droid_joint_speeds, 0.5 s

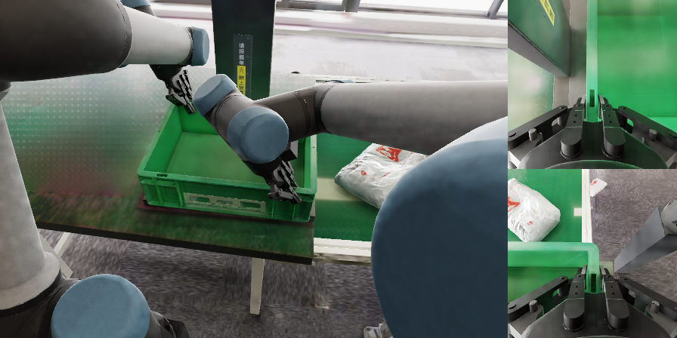R joints -146 -84 115 -101 -118 127, 325 -7 152, 3 -56 -83, -100 -4 0, 17. L joints -178 -70 99 -119 -112 89, 591 306 149, 1 -37 -93, -100 -4 0, 17. Camera -126 18 702, 67 10 -73, 16 -99 2

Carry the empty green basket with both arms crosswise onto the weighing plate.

[0.00, 0.00, -0.01, 0.01, 0.01, -0.01, 0.41, 0.00, 0.01, 0.00, 0.00, 0.00, 0.00, 0.41]
